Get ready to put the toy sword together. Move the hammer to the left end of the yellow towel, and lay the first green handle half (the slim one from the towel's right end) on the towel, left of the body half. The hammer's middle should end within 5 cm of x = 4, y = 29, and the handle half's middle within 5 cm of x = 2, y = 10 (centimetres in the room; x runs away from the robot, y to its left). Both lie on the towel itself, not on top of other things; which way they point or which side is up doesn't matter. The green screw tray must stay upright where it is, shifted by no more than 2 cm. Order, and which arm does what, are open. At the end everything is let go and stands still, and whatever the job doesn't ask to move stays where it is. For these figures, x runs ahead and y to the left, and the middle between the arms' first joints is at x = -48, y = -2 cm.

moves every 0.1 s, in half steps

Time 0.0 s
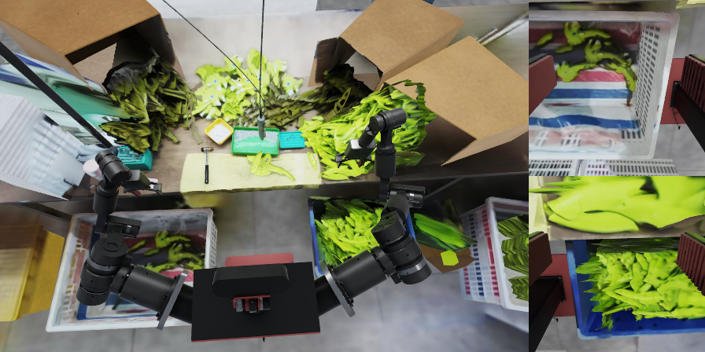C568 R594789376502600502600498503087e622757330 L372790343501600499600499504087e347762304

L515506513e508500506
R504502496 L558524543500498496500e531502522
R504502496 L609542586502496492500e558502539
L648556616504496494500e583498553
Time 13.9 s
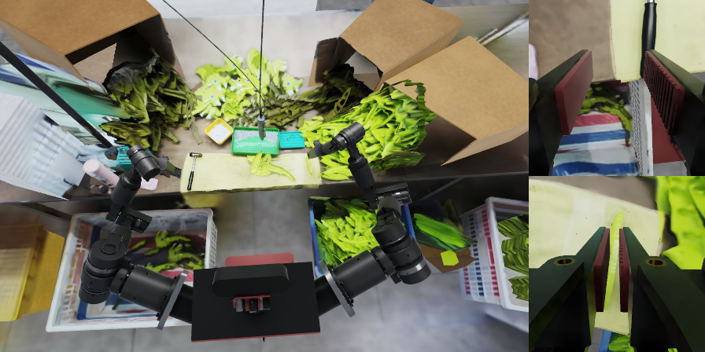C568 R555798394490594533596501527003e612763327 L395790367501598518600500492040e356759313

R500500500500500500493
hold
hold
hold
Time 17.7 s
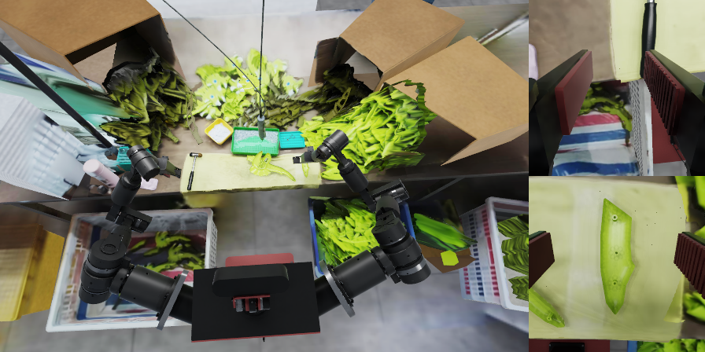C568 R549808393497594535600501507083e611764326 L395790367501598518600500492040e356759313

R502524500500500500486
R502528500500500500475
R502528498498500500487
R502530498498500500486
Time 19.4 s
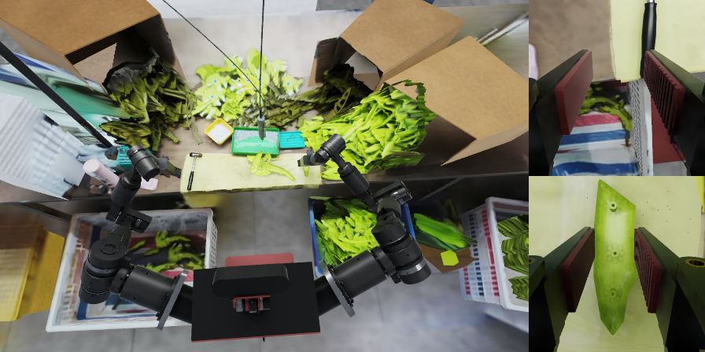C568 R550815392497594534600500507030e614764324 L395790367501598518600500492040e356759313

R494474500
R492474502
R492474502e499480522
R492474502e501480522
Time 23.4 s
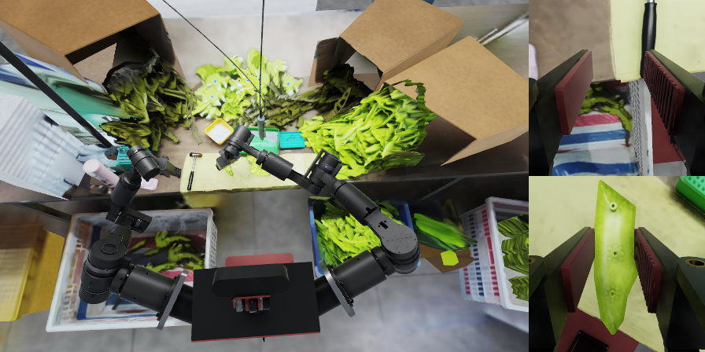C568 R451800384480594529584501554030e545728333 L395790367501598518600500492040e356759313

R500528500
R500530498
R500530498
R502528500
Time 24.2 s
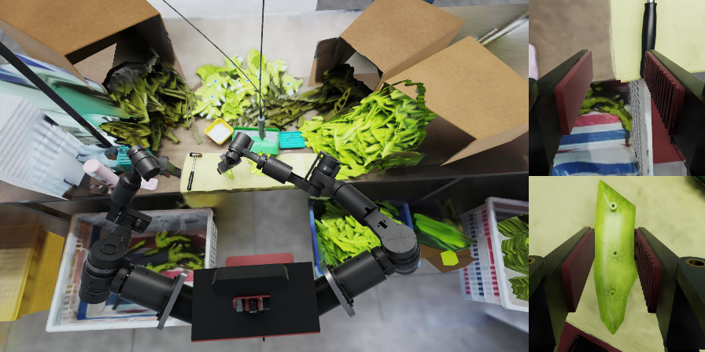C568 R451811384480594529584501555030e545731333 L395790367501598518600500492040e356759313

R500516500
R502516500
R500518498
R500520498
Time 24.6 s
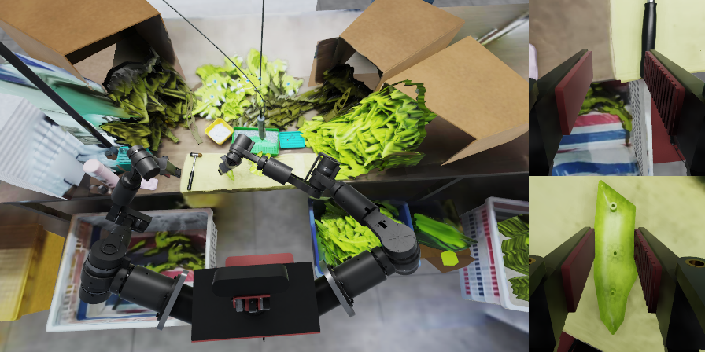C568 R451814384480594529584501554030e545732332 L395790367501598518600500492040e356759313

R500512500e498492502
R500510500e498490504
R502510500
R500508500
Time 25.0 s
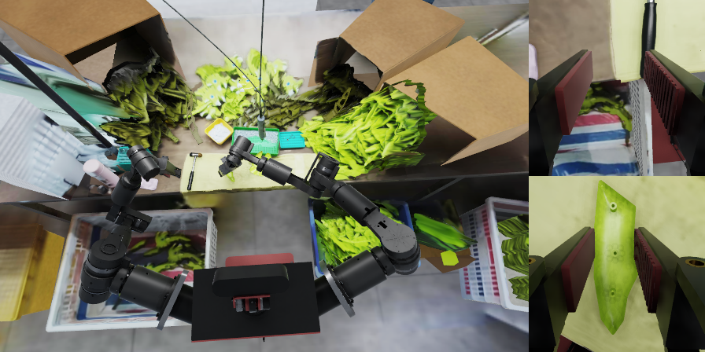C568 R451817384480594529584501555030e545732332 L395790367501598518600500492040e356759313

R500506500500500498526
R500502500500500498526
R500500498500500500524
R500500500500500500507
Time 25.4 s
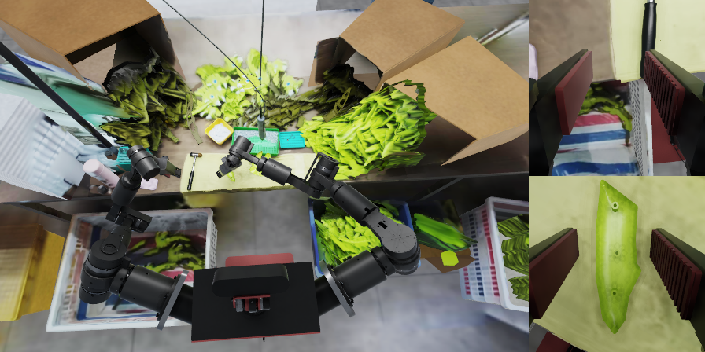C568 R451817384481594529584500555055e545732332 L395790367501598518600500492040e356759313

hold
hold
hold
R500488500
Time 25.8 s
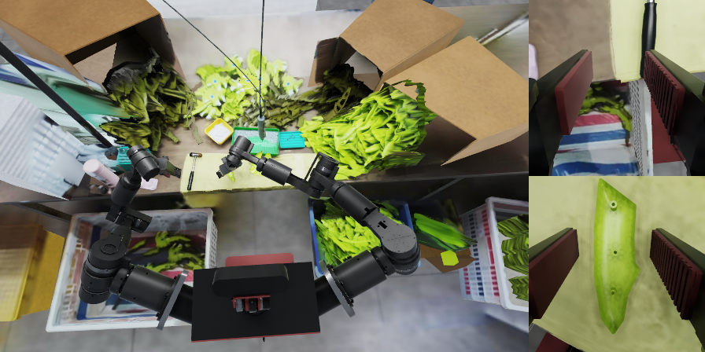C568 R452818384481594529584500554055e545732332 L395790367501598518600500492040e356759313

R500476500
R500472500
R500472500
R500484502
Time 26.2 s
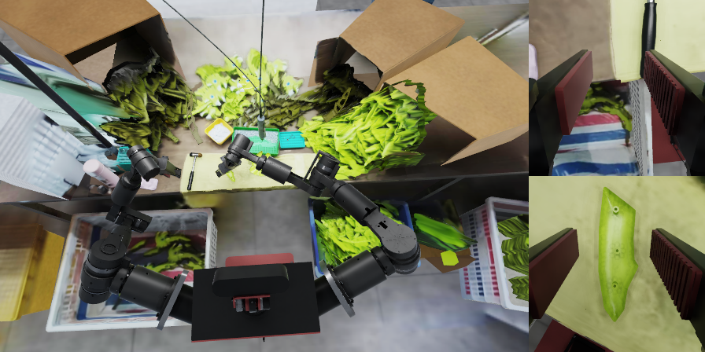C568 R452813384482594529584499555055e545730333 L395790367501598518600500492040e356759313

R500496500
hold
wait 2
R502488496e506500504
R509460486498500502500e517498515
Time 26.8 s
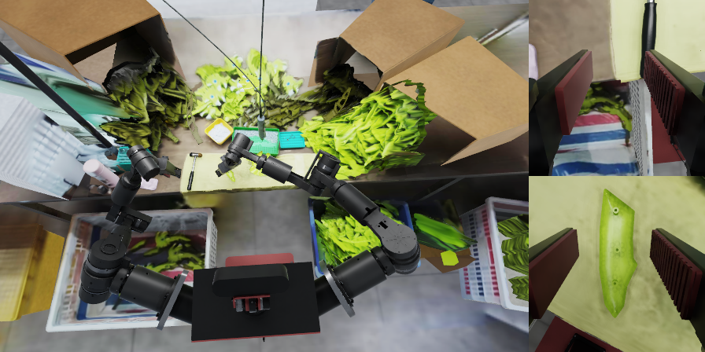C568 R452810383481594529584500555055e546730334 L395790367501598518600500492040e356759313

R521428475e533498526
R536412466e542496530
R548412459e546496531
R552428463504498498500e543496526
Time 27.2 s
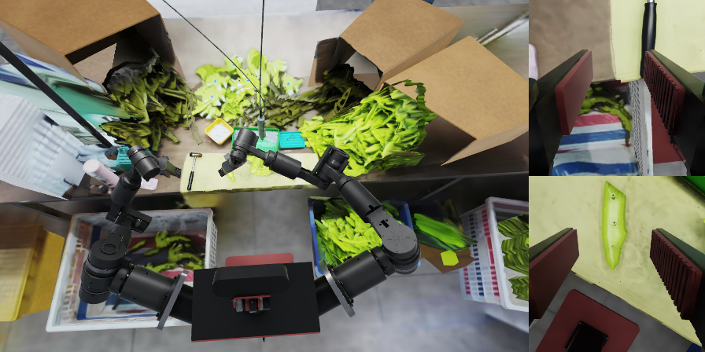C568 R459793375481594528584501554055e553729339 L395790367501598518600500492040e356759313

R539456476e529498518
R517484491e512500507
R504496500
hold
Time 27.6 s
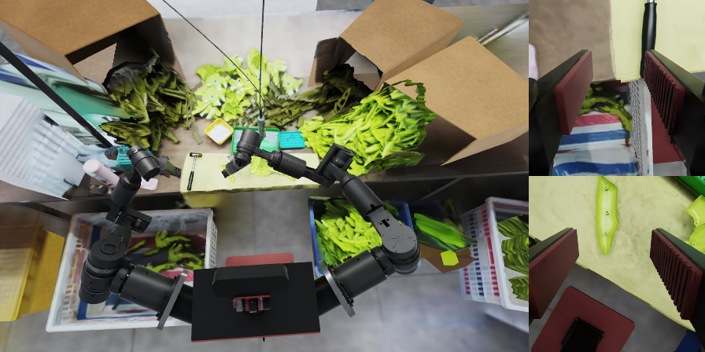C568 R463789373481594529583500555055e556729341 L395790367501598518600500492040e356759313

hold
hold
hold
hold
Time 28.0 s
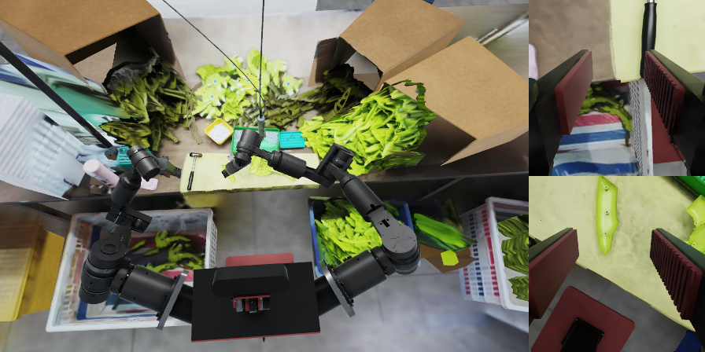C568 R463789373481594529583500555055e556729341 L395790367501598518600500492040e356759313

hold
hold
hold
hold
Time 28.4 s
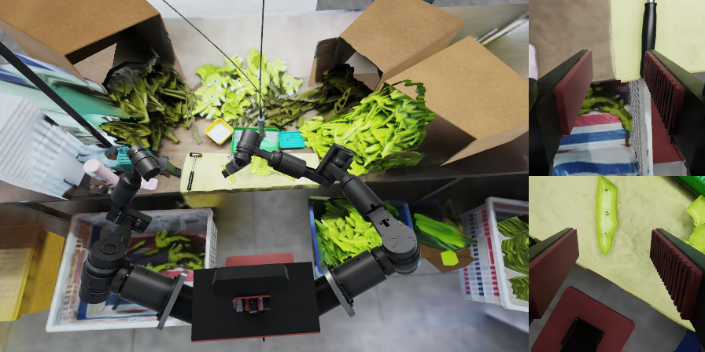C568 R463789373481594529583500555055e556729341 L395790367501598518600500492040e356759313

hold
hold
hold
hold
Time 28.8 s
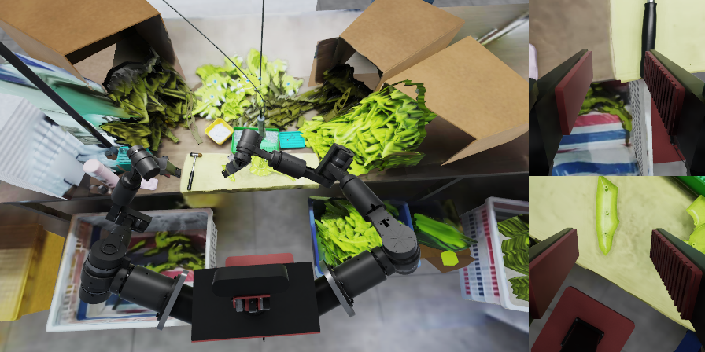C568 R463789373481594529583500555055e556729341 L395790367501598518600500492040e356759313

done
